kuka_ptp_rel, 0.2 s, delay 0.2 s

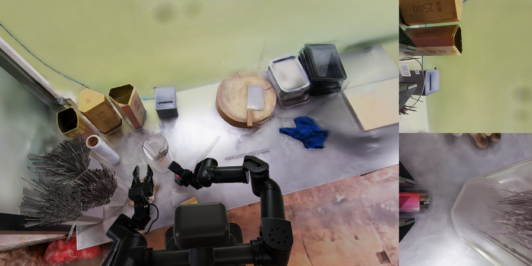R joints -57 -14 98 -85 -84 35 -32, 374 103 20, 31 40 -86, 79 -61 0, 42. L joints 47 36 5 -161 34 23 38, 348 235 343, 99 4 -14, 4 -100 0, 40. Camera 64 -11 1373, 39 -1 -92, -7 -100 -2

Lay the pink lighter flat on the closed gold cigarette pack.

R: GRIP(14.2)
L: GRIP(40.0)
